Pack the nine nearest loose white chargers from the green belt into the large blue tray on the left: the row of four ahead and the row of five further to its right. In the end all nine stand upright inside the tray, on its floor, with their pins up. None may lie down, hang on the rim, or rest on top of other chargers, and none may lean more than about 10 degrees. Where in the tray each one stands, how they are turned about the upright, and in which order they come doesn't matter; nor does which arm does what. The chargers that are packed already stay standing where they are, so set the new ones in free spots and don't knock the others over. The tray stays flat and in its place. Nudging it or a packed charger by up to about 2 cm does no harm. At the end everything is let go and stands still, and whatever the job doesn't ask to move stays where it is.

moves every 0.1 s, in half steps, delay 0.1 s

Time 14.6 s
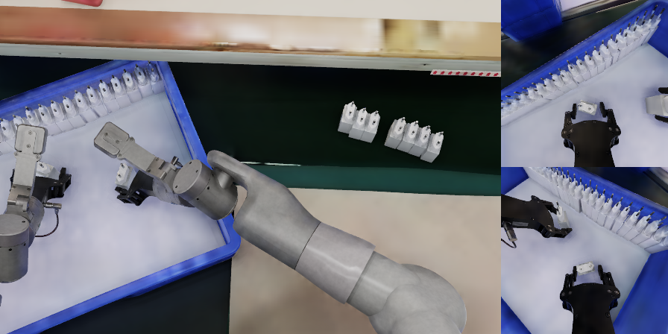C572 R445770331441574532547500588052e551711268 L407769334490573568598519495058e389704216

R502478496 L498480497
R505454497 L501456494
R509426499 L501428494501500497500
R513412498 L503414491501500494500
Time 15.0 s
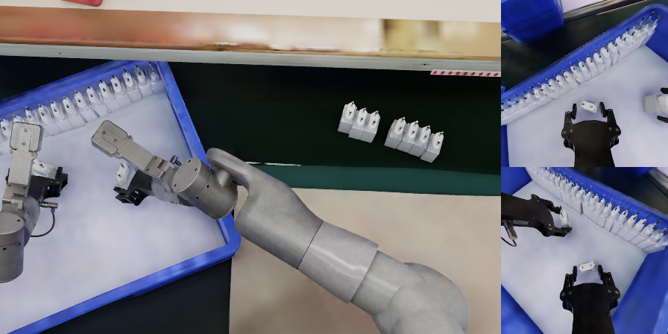C572 R446764330441575531547500589052e553710269 L407764333490573567598518495058e388701215

R514408500 L503410491501500490513
R516412499e526474524 L507414488499500484513
R511446502e520478518 L501448494501500490509
R507480507 L500480500
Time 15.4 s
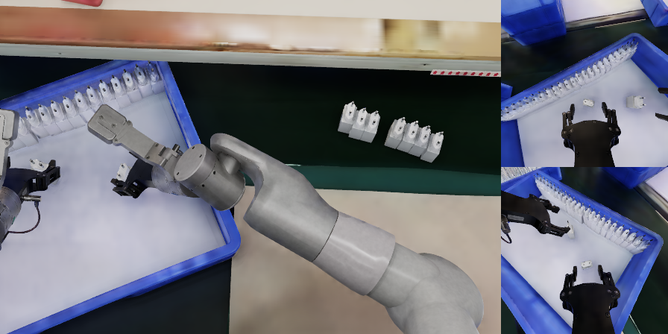C572 R448748329441574531547501588052e557707271 L408748331496574567599510495069e385696213

hold
hold
hold
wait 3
R527500504500500500519
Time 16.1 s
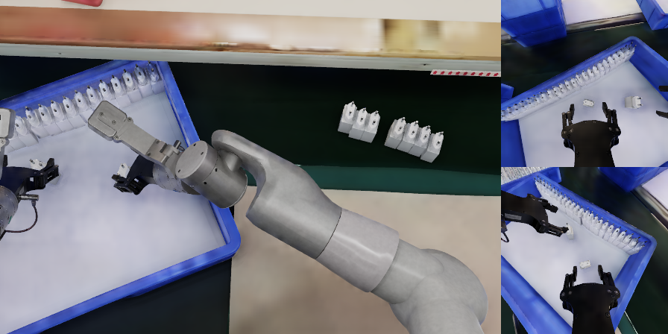C572 R448747330441574532547500588052e558706272 L408747331496574567599510495070e385696212

R552500506500498500519
R570502508499500498514
R573500511
R573498511498500501500e575476505
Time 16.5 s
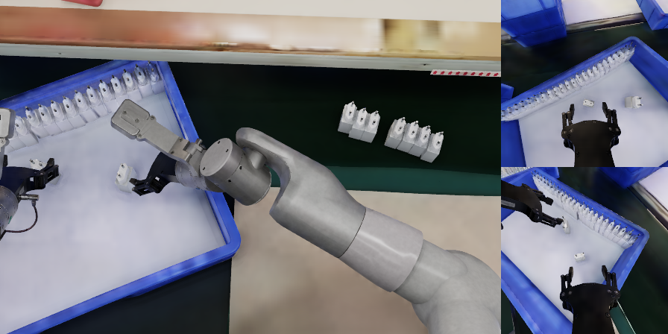C572 R458747331441575531546499589070e567706272 L408747331496574567599510495070e385696212

R574500510e577470504
R579498517
R574498513502498499500
R573500511
